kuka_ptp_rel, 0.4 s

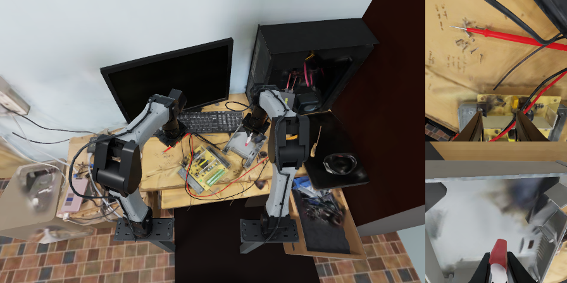R joints 5 119 95 -70 -5 36, 376 -183 70, -8 8 -99, -52 -86 -3, 13. L joints -18 99 79 -67 -1 -66, 310 133 115, 5 0 -100, 75 -66 4, 27. Camera -145 -8 893, 51 -1 -86, 1 -100 2

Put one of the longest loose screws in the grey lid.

R: PTP_REL {A1 -0.06, A2 0.40, A3 -1.76, A4 2.38, A5 -0.01, A6 -0.16}
R: GRIP(0.0)
L: PTP_REL {A1 1.99, A2 2.74, A3 -5.82, A4 8.37, A5 0.20, A6 1.57}
L: GRIP(26.3)
